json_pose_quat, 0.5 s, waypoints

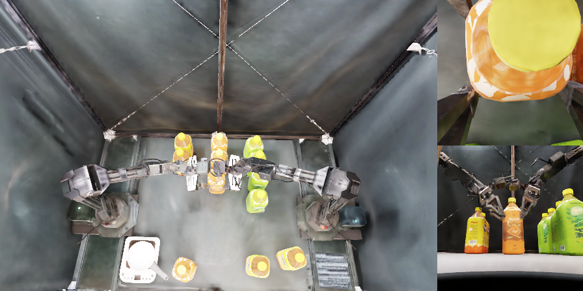R 149 -26 139, 2 46 -89, 100 -2 1, 68. L 148 45 141, 2 -70 -71, 100 2 1, 68. Camera -214 13 1251, 43 -1 -90, 1 -100 2
{"right": {"position": [0.149, -0.026, 0.139], "rotation": [0.161, -0.693, -0.681, -0.173], "gripper": 0.068}, "left": {"position": [0.148, 0.045, 0.141], "rotation": [0.274, 0.649, 0.660, -0.262], "gripper": 0.068}}

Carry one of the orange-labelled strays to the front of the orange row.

{"right": {"position": [0.144, -0.028, 0.141], "rotation": [0.164, -0.694, -0.680, -0.171], "gripper": 0.069}, "left": {"position": [0.143, 0.042, 0.142], "rotation": [0.273, 0.649, 0.657, -0.270], "gripper": 0.069}}
